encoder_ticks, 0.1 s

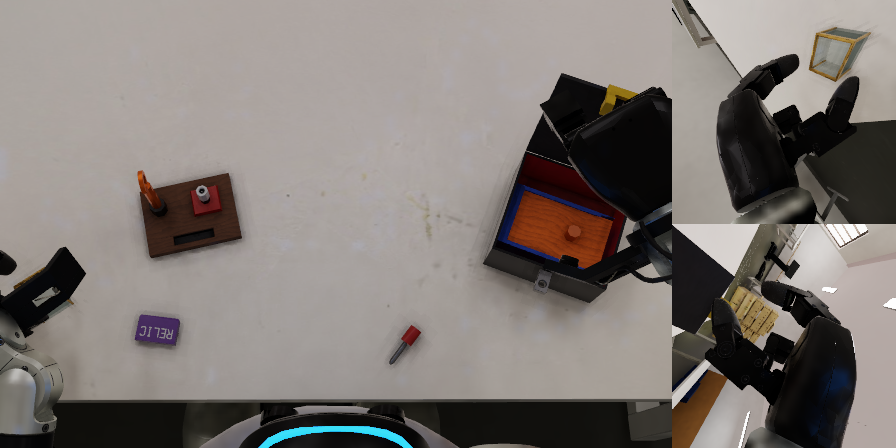R joints 6 -83 -20 -13 -20 -19 8, 303 -236 243, 60 -6 -80, 61 68 41, 39, tips 4 60 132, 2 109 128, -40 44 61. L joints 20 45 14 -28 42 50 -35, 223 333 58, 15 -20 -97, -82 -57 -1, 58, tips -6 -52 133, -7 -119 135, -41 -42 56. Camera 0 -15 874, 34 0 -94, -2 -100 -1
2114,1101,1818,1894,1818,1831,2139,39,4,60,132,2,109,128,-40,44,61,2277,2563,2206,1729,2522,2617,1649,58,-6,-52,133,-7,-119,135,-41,-42,56

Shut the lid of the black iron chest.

2054,1057,1868,1984,1743,1710,2043,51,3,58,133,1,110,128,-40,44,61,2277,2563,2206,1729,2522,2617,1649,54,-6,-52,133,-7,-120,135,-41,-42,56
